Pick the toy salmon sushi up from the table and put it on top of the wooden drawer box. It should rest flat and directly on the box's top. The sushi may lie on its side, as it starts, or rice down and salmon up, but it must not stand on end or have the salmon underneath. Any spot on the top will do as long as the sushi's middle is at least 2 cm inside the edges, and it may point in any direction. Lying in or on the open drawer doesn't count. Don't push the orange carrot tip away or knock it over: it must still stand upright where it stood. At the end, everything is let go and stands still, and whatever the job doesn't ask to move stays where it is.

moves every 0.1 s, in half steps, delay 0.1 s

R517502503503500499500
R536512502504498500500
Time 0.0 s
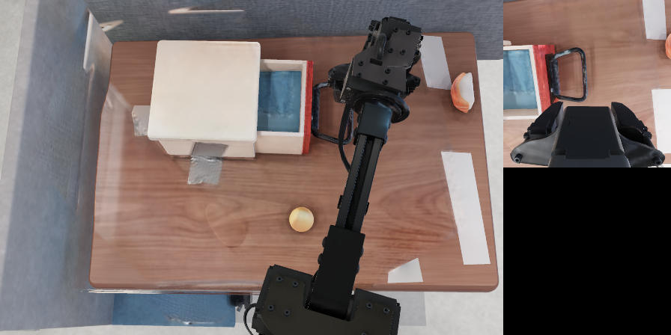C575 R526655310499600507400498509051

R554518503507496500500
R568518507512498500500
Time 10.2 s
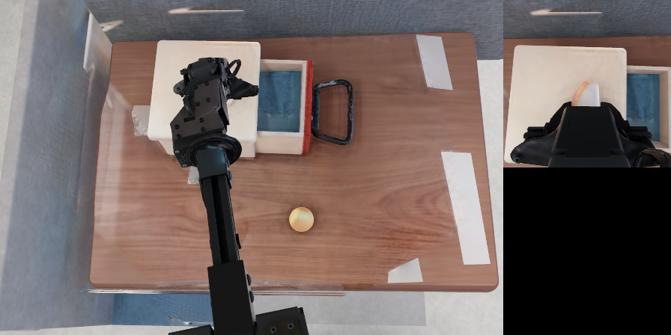C575 R480661316500591542400499501027

hold
hold
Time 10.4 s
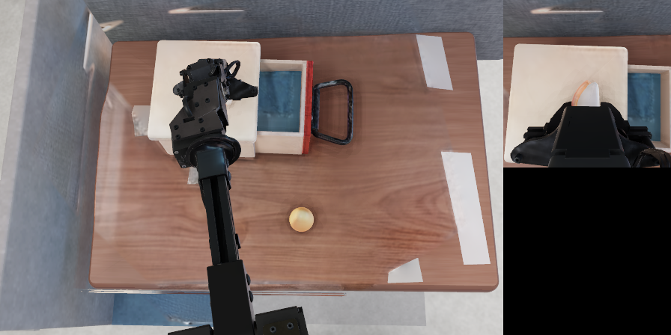C575 R480661316500591542400499500027

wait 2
R500500500500500500514
R500500500500500500510
R500500500500500500508
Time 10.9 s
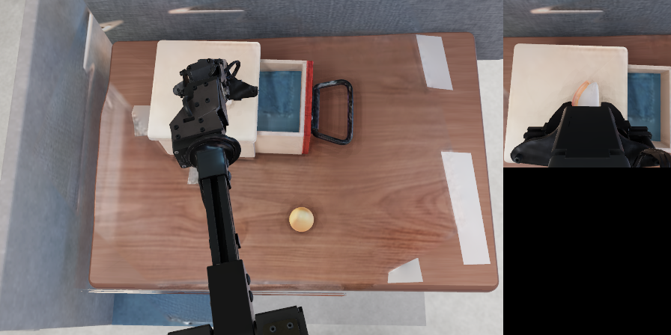C575 R480661316500591542400499500033

hold
hold
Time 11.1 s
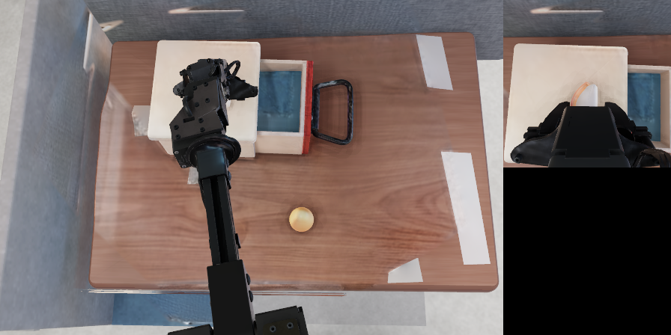C575 R480661316500591542400499500037

hold
R501480491500500500514
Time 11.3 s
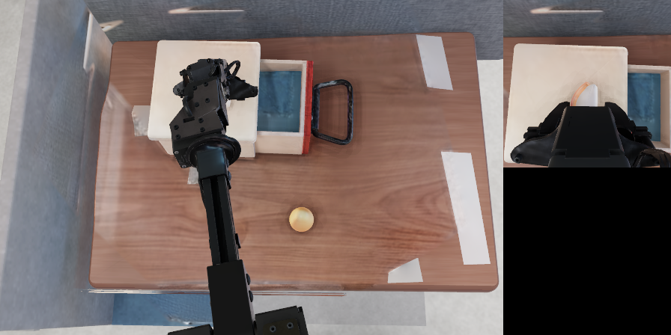C575 R480661316500591542400499500037

R499458481500500500514
R499436469500500500507
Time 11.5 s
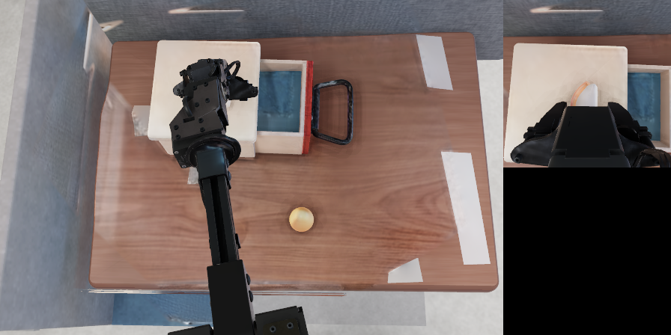C575 R480660314500592540400500501050

R499412465
R499440478
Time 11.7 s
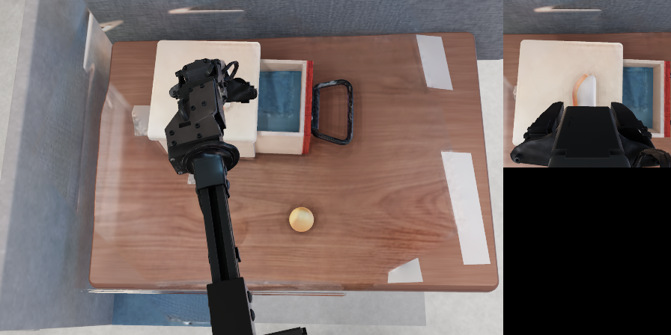C575 R480652311500591540400500501050

R498474492
R499494497
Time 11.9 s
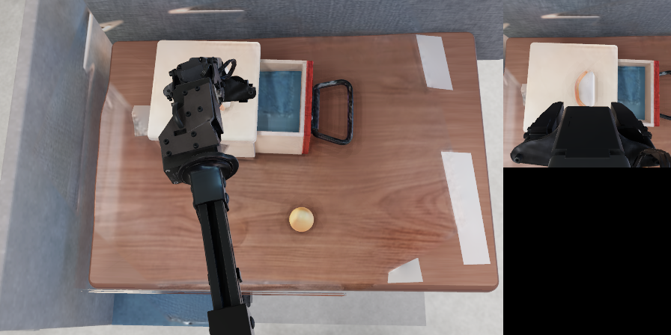C575 R480649310500591543400500500050

hold
hold
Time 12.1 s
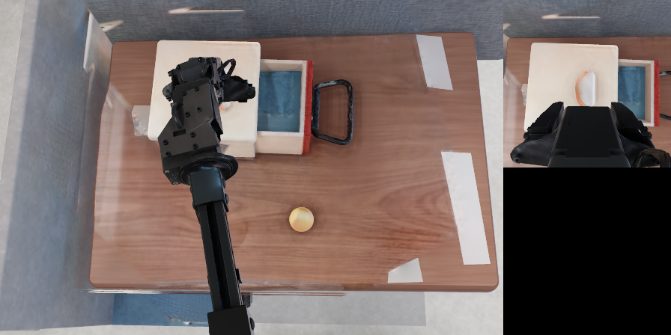C575 R480649310500591542400500500050

R499496497
hold
hold
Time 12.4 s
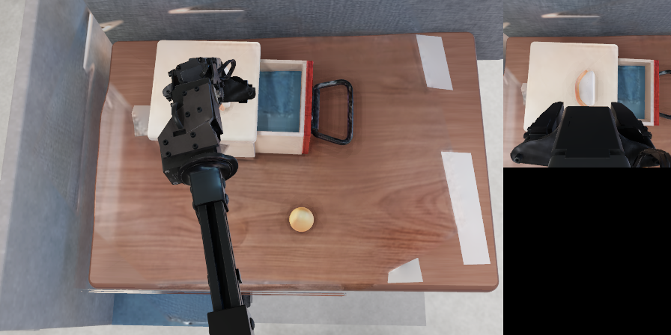C575 R480649310500591542400500500050

hold
hold
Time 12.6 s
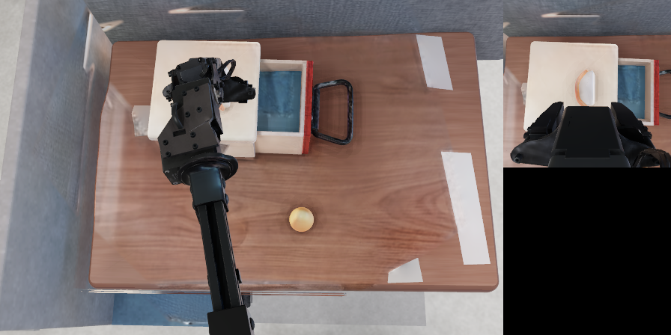C575 R480649310500591542400500500050

hold
hold
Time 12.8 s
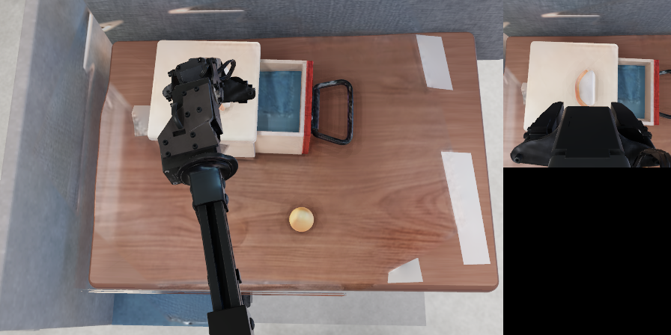C575 R480649310500591542400500500050

hold
hold
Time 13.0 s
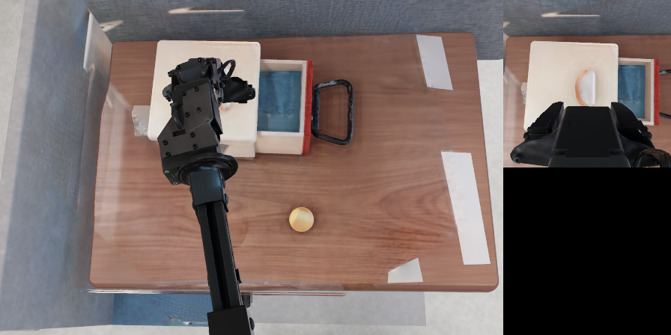C575 R480649309500591542400500500050

hold
hold
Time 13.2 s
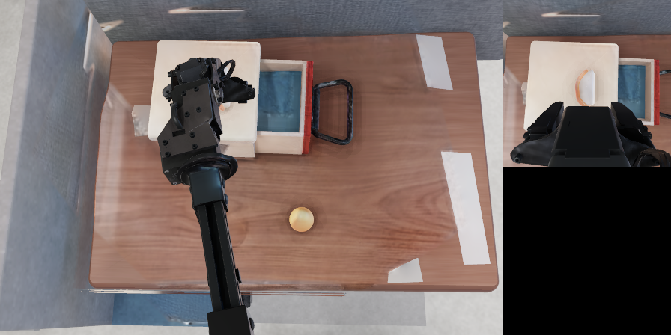C575 R480649309500591542400500500050

hold
hold
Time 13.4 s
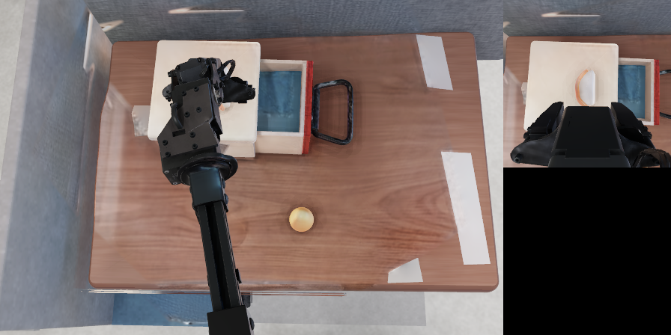C575 R480649309500591542400500500050

hold
hold
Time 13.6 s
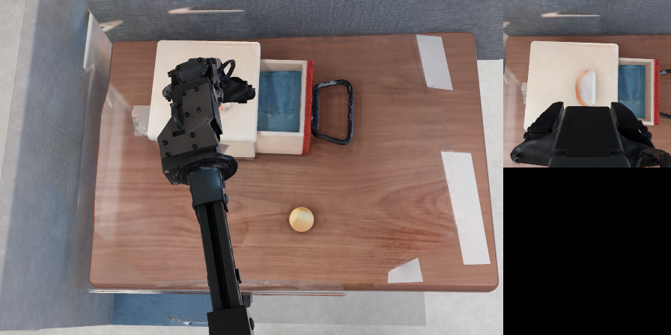C575 R480649309500591542400500500050

done
